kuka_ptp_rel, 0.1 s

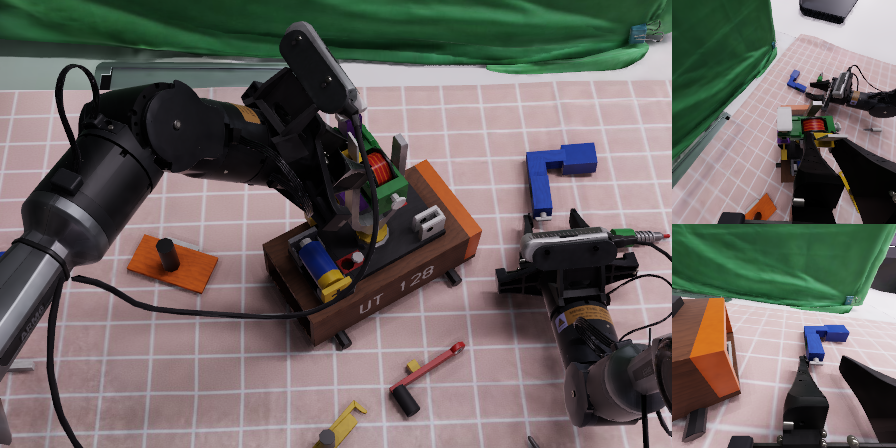R joints 13 129 -46 11 -64 -8, 481 -209 23, 96 8 -27, 11 -99 10, 46. L joints -24 105 -96 -34 50 49, 421 14 231, 36 -62 -69, -87 -50 -1, 21. Camera -1 14 861, 49 1 -87, 3 -100 0

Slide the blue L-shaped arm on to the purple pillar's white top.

R: PTP_REL {A1 -0.02, A2 0.27, A3 -0.59, A4 0.01, A5 0.31, A6 -0.06}
R: GRIP(46.0)
L: GRIP(17.6)
